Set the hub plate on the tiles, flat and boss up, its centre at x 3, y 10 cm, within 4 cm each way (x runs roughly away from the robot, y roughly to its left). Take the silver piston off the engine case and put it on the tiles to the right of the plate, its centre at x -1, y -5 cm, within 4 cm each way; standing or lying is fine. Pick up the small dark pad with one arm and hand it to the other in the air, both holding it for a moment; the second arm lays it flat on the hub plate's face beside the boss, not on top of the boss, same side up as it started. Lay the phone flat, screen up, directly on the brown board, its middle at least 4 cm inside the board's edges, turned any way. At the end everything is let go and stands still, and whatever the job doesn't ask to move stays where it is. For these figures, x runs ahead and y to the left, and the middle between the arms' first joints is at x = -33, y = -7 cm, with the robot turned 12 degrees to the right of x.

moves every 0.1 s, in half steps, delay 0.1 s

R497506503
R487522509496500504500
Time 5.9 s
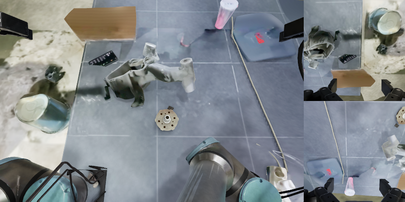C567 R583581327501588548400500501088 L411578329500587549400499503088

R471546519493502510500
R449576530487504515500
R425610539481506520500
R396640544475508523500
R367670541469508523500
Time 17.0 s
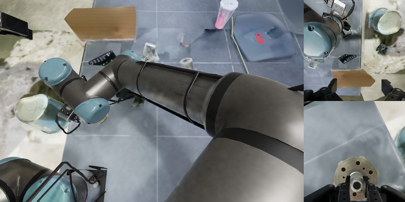C567 R433669309500600500412500547027 L411578329500587549400499503088

hold
R503508500
R503516500
R503524500
R503530500
R501528501
R501524501
R501518501
R501512501
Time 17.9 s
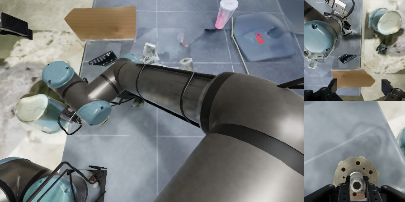C567 R433673309500600500412500547027 L411578329500587549400499503088

R503508500500500500519
R503506500500500500519
R503504500500500500519
R501502501500500500519
R500502500500500500517
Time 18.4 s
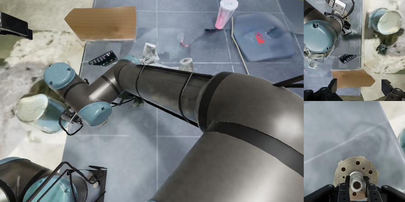C567 R433674309500600500412500547036 L411578329500587549400499503088

hold
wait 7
R500486500
R500474500
R500470500
R499460501
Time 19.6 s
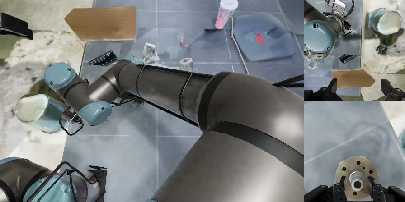C567 R434673309501600500412501547046 L411578329500587549400499503088

R499456501
R499458501
R499456501
R499452501
R499458501
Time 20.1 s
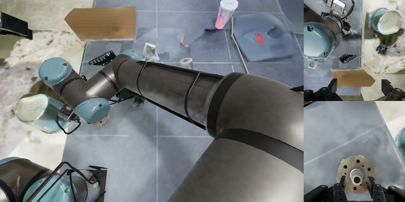C567 R434668309501600500412501547046 L411578329500587549400499503088

R499466501
R499478501
R499486501
R499490501
R499492501
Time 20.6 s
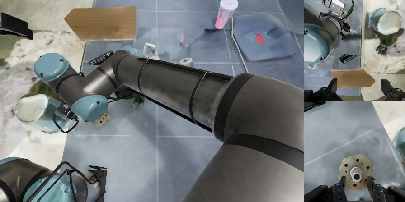C567 R434664309501600500412501547046 L411578329500587549400499503088

R499494501
R499496501
hold
hold
hold
